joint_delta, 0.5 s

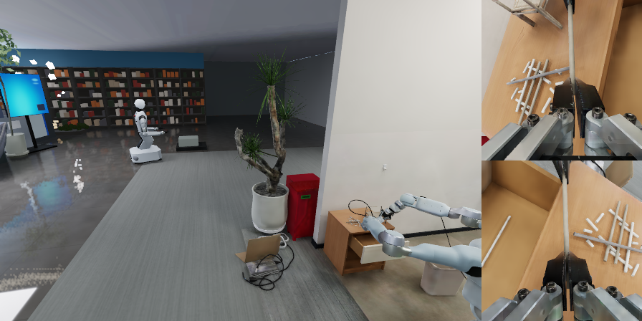R joints 21 77 -51 45 25 4 -61, 686 111 432, 15 71 -68, 86 25 45, 3. L joints -36 -27 82 -89 -37 0 23, 659 200 433, 63 -55 -55, -74 -21 -64, 3. Camera -629 1500 1481, 93 -20 -32, -22 -98 0

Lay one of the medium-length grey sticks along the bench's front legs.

R474436514582520432545497 L493439499571501459575497
